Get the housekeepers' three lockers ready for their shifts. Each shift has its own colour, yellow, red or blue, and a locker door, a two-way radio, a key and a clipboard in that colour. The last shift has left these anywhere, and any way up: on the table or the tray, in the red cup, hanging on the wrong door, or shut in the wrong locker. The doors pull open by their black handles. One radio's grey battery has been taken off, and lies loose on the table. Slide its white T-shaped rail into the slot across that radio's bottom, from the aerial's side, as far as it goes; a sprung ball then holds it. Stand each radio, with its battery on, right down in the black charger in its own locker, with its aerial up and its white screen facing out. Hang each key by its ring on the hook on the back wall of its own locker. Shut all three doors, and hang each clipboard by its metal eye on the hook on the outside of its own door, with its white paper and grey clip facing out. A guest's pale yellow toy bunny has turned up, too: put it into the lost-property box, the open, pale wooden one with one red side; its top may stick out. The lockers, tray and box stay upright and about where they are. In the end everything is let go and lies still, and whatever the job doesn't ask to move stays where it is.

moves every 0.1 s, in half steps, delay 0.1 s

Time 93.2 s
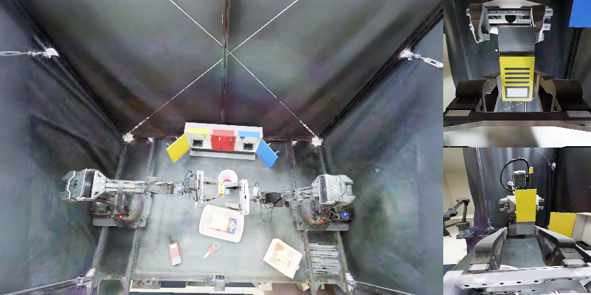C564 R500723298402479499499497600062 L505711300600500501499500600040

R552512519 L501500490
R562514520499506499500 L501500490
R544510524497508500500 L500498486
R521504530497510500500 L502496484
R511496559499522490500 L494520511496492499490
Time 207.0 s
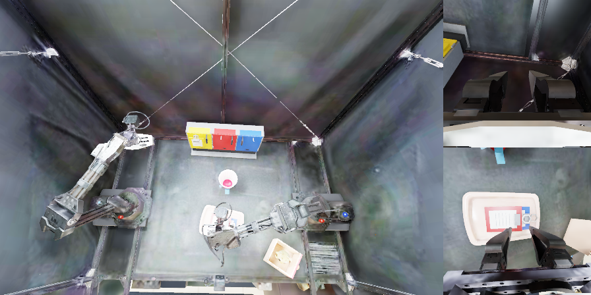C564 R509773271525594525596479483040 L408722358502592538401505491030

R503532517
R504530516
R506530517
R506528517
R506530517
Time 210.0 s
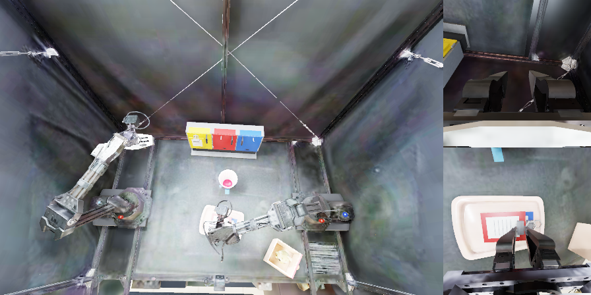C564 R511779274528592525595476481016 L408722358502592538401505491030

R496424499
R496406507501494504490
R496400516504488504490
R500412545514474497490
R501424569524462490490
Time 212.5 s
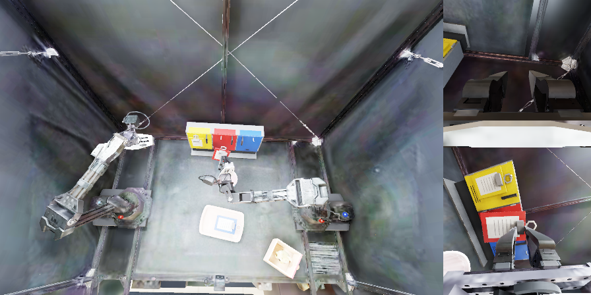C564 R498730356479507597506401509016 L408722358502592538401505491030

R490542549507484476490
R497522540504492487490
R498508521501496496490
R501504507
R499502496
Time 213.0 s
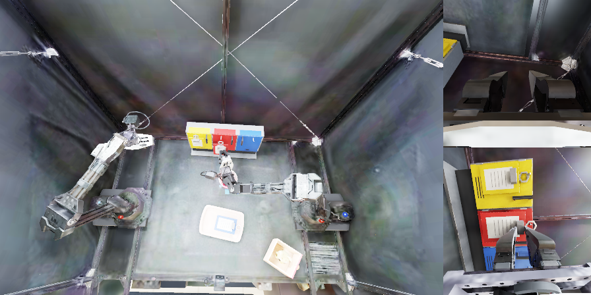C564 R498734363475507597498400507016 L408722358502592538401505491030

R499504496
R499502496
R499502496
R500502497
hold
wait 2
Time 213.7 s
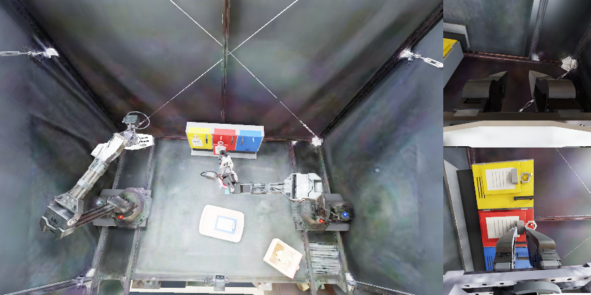C564 R498735362474507596498400507016 L408722358502592538401505491030

hold
R500498497
R499498499
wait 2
R500496508
R500494517
R501494521
R504494527
R505494528
R503494528
R501494527
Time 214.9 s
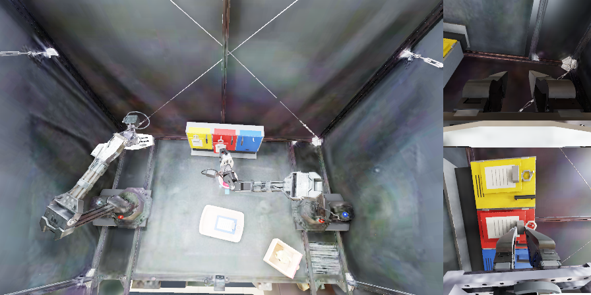C564 R498735366474508596497400507016 L408722358502592538401505491030

R500494525
R500492520
R500498517
R498502516
R498510516
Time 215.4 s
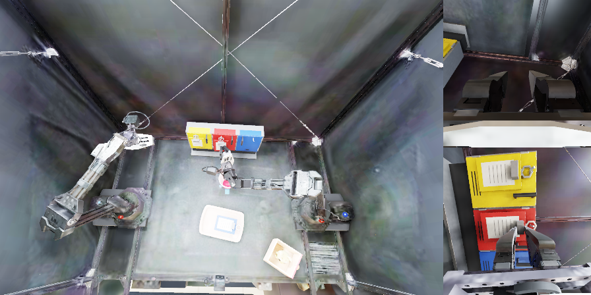C564 R498735369474508596497400507016 L408722358502592538401505491030

R498514513
R499508510
R499504507
R500500508
R500498508
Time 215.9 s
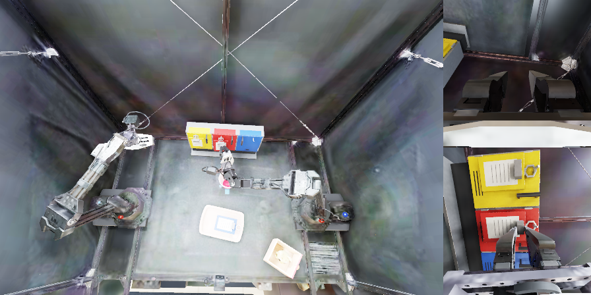C564 R498737369474508596497400507016 L408722358502592538401505491030

R499500507
R499498507
R500500506
R501500504
hold
hold
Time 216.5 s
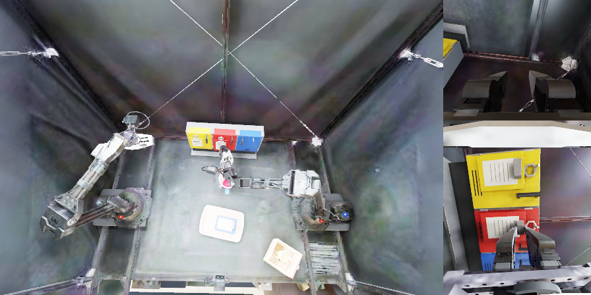C564 R498737370474507596498400507016 L408722358502592538401505491030

hold
hold
R501500501500500500514
R501500501500500500514
R500500500500500500511
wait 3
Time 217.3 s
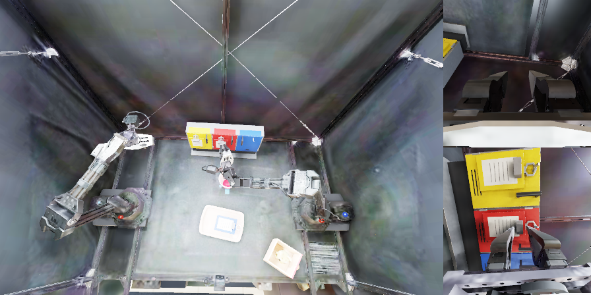C564 R498737370475507596498400507028 L408722358502592538401505491030

hold
R503500492
R503496480
R507494470
R509492460
R513482451
R516474442
R519466439
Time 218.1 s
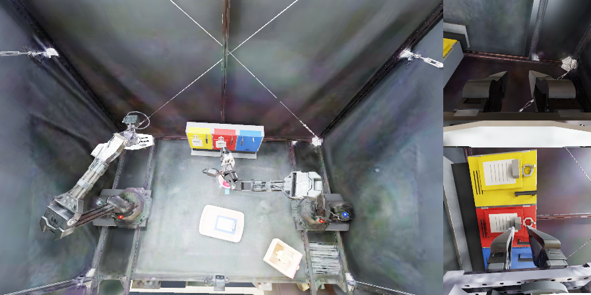C564 R500734363475507597499400507028 L408722358502592538401505491030

R519462439
R530466439496504501500
R539476437490508507500
R558496428479518515500
R574512424470528521500
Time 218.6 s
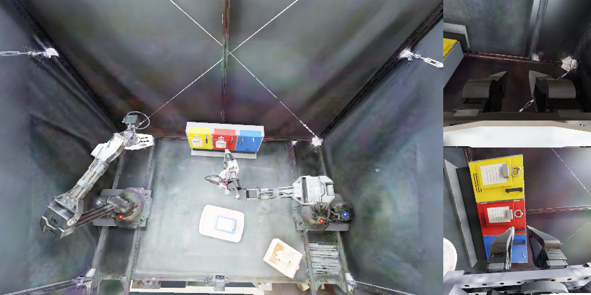C564 R507728352481511597504401512028 L408722358502592538401505491030

R587528417463536528500
R591538416457540531500
R588544416456542532512
R583548413455544534512
R573552411456546532507
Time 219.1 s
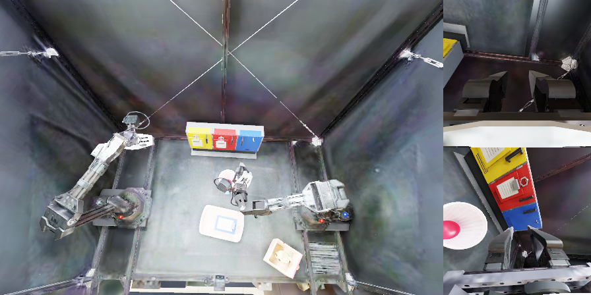C564 R527737333507542590541416536039 L408722358502592538401505491030

R563552410457546534500
R547550408457546534500
R536546406457548534500
R525548403459548532500
R515546398459548532500
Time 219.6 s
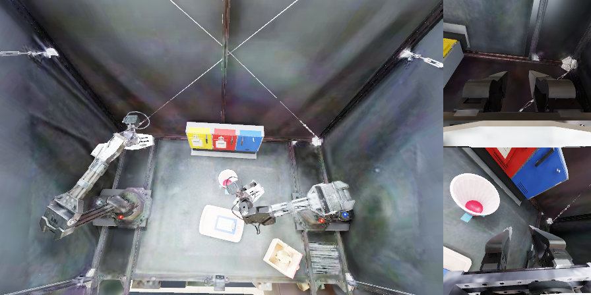C564 R538749314523571566576444534040 L408722358502592538401505491030

R502546397459550529500
R489548395459550529500
R472550395459548527500
R463550394457548525500
R448550396457548525500
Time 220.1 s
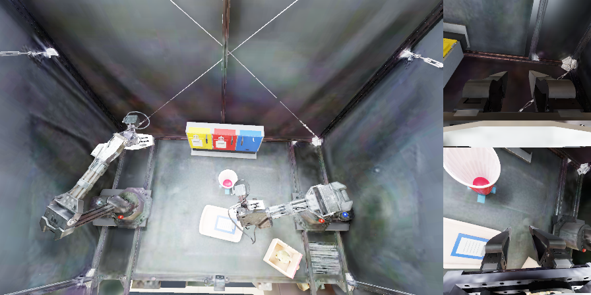C564 R534759292524592531595472510040 L408722358502592538401505491030

R437550399457548525500
R424546409457546525500
R416544417460546525500
R431546442469534520500
R448548459477524514500
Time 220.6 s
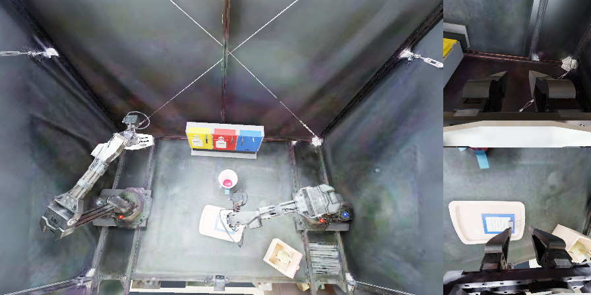C564 R520769274512599501598488484040 L408722358502592538401505491030

R470534479487512507500
R487516490493506504500
R496506496
R497504497
R501504501
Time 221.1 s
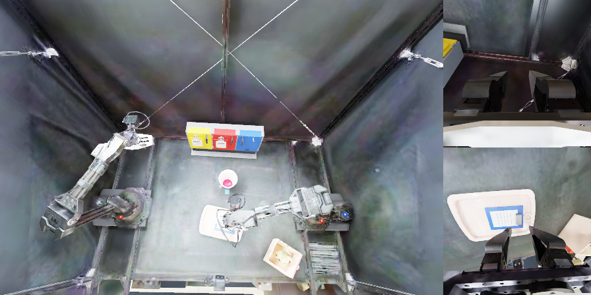C564 R517773271508599494597491479040 L408722358502592538401505491030

R503504500
hold
R503504500
R503504500
R504504501
R504504501
hold
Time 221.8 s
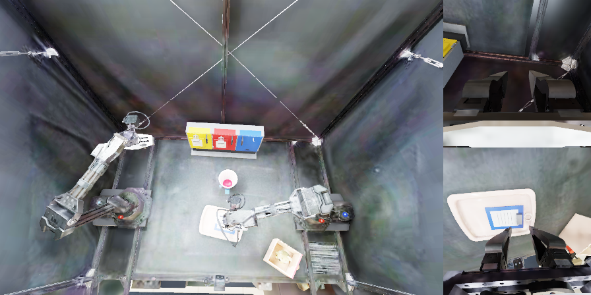C564 R517773271508599494597491479040 L408722358502592538401505491030

hold
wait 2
R500516500
R501530501
R501534501500498500500
R503524500
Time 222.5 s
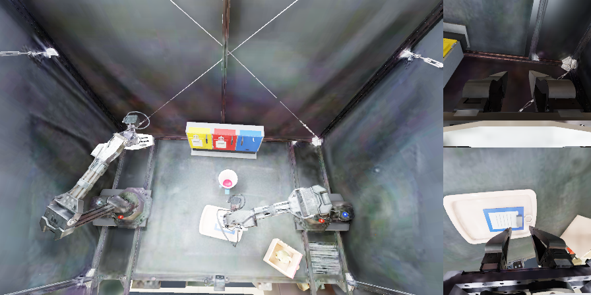C564 R517777271508599494597491480040 L408722358502592538401505491030

R500520500
R500518500
R500518500
R501516499499498501500
R503516500
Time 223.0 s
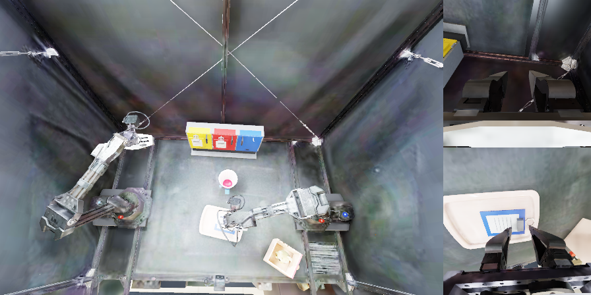C564 R517781271508599494598491480040 L408722358502592538401505491030

R500516500
R501516501
R500510500
R501504501
hold
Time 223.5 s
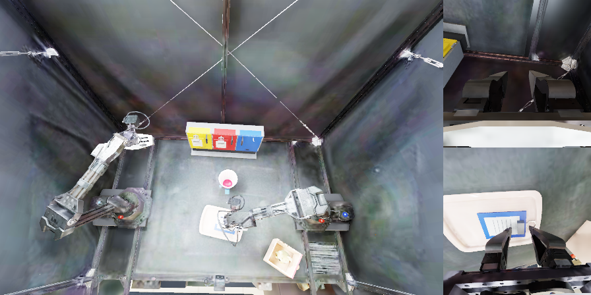C564 R517783271508599493598491481040 L408722358502592538401505491030

hold
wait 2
R500500500500500500461
R500500500500500500461
R499500499500500500475
R499500499500500500486
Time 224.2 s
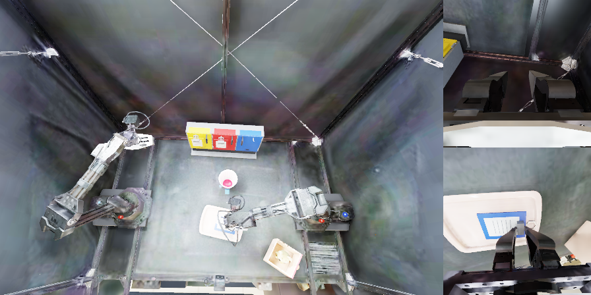C564 R518783271508599493598491481016 L408722358502592538401505491030

R499498499500500500486
R499500501500500500486
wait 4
R499486499
R500472500
R499446499
R496422499
R499410507503496503490
R507408518506492500490
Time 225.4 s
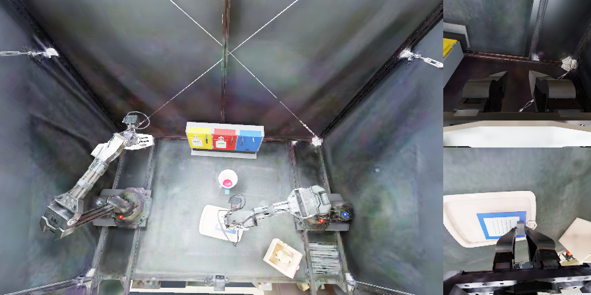C564 R519775272510599494598489482016 L408722358502592538401505491030

R529434547517480492490
R549456572527468485490
R566472590534462478490
R581480594537458472490
R586480595538456468490
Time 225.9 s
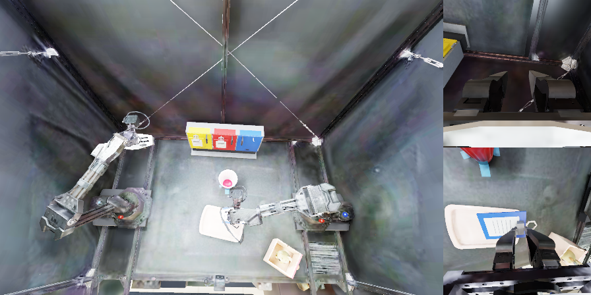C564 R530766286523596516597477503016 L408722358502592538401505491030

R584478594538456465490
R576474588537458463490
R566472581536460465490
R555470573531462469490
R546470567530464471490
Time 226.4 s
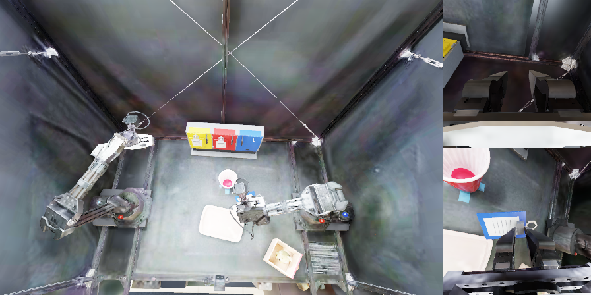C564 R545761306537580548582448523016 L408722358502592538401505491030

R536470560527468473490
R529470555526470475490
R522468554524472476490
R519468554524472476490
R515466558526472475490
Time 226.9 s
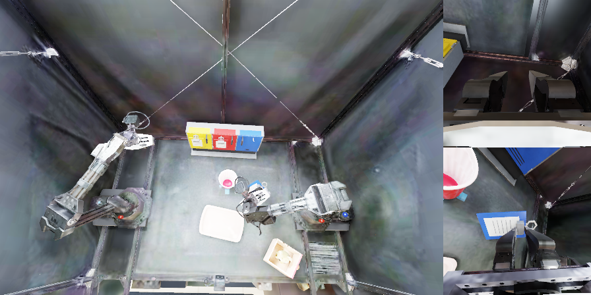C564 R551754319538562569563428530016 L408722358502592538401505491030

R511464559526472475490
R505460568528470472490
R501456575530468471490
R488450588533464465490
R475442597536462462490
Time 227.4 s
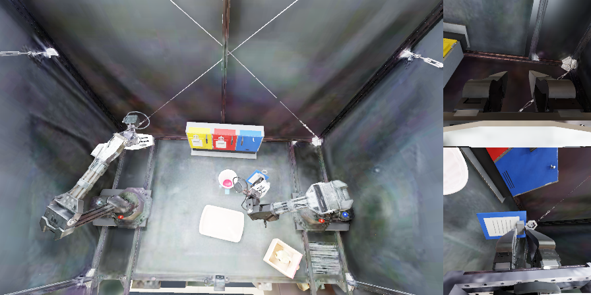C564 R549745336528536589532409526016 L408722358502592538401505491030

R465444602537462461490
R457446602537464461490
R456456592530468465490
R458462583526474469490
R474476565517484480490
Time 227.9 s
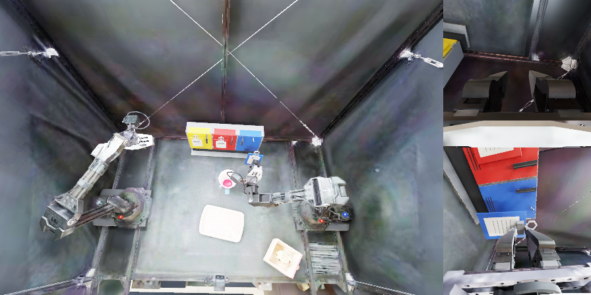C564 R541735354513511599503401511016 L408722358502592538401505491030

R487490549510490490490
R494496528504496499490
R497498511
hold
hold
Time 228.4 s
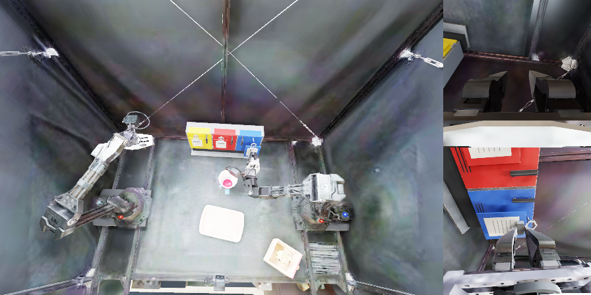C564 R539734361510508599498400508016 L408722358502592538401505491030

hold
hold
hold
hold
hold
hold
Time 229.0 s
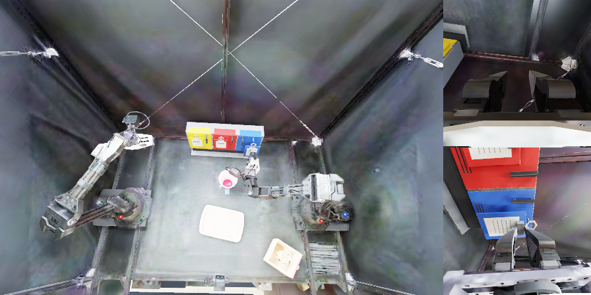C564 R539734361509507599498400508016 L408722358502592538401505491030

R500500508
R500502517
R503502523
R503502525
R501498524
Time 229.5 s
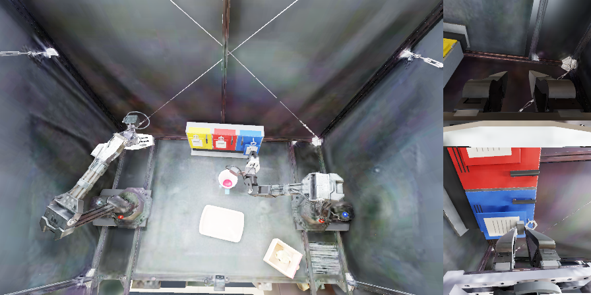C564 R539734364509507599498400507016 L408722358502592538401505491030

R500500523
R500500523
R498498521
R498498516
R498502513
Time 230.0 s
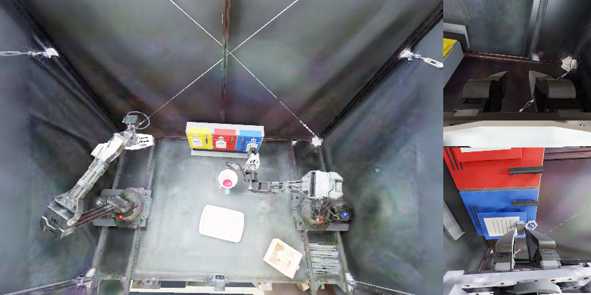C564 R540734368510507599498400507016 L408722358502592538401505491030

R497508511
R499506510
R499508507
R499512504
R500510503
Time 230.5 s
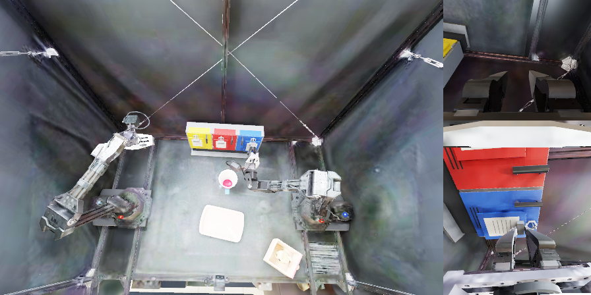C564 R539737369509507599498400507016 L408722358502592538401505491030

hold
hold
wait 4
R499500499501500499514
R499498499501500499514
R500498500500500500511
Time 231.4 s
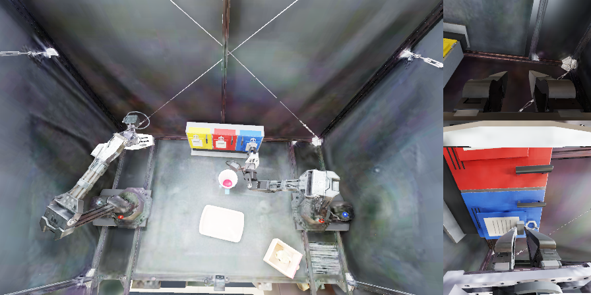C564 R540737369509507599498400507028 L408722358502592538401505491030

hold
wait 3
R500498492
R499498482
R497496472
R496494467
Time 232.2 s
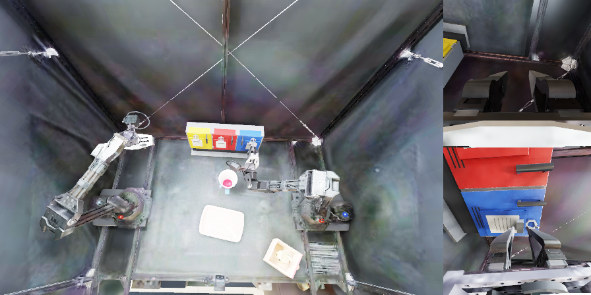C564 R540737368510507599499400507028 L408722358502592538401505491030

R496488453
R498486443
R498480429
R499476419
R502484442
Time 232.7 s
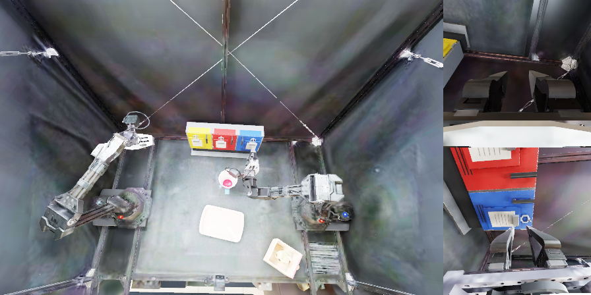C564 R538733356510507599499400507028 L408722358502592538401505491030

R502484445
R503484446
R500480443
R496482450
R497484460
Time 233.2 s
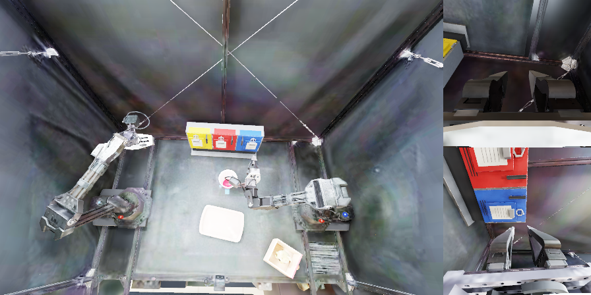C564 R538729346510507599498400507028 L408722358502592538401505491030

R499488467
R497490469
R497490475
R497490477
R499490479
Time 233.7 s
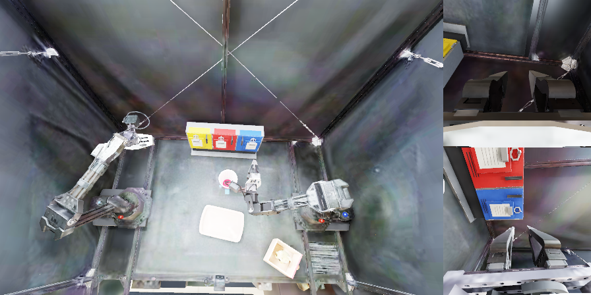C564 R538727341510507599498400507028 L408722358502592538401505491030

R499490479
R497492480
R497494486
R499498490
R499498493
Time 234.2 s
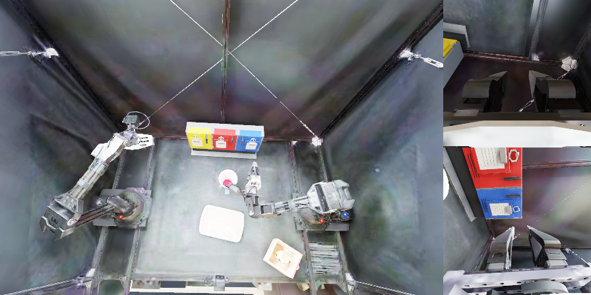C564 R538726338510507599499400507028 L408722358502592538401505491030

R499498493
R497496494
R499496493
R497498494
hold
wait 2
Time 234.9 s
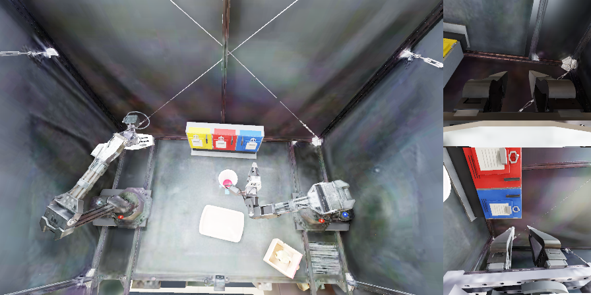C564 R538726337510507599498400507028 L408722358502592538401505491030

hold
hold
hold
hold
hold
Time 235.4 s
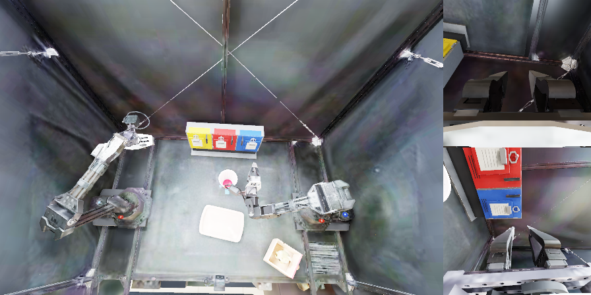C564 R538726337510507599498400507028 L408722358502592538401505491030

hold
hold
hold
hold
hold
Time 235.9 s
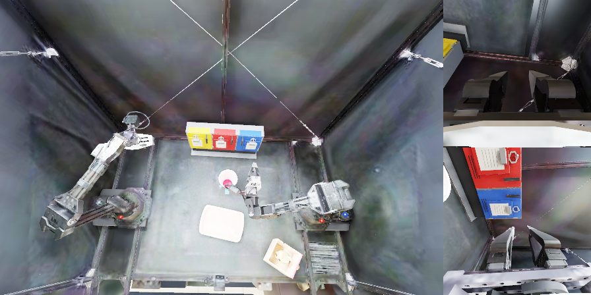C564 R538726337510507599498400507028 L408722358502592538401505491030

done
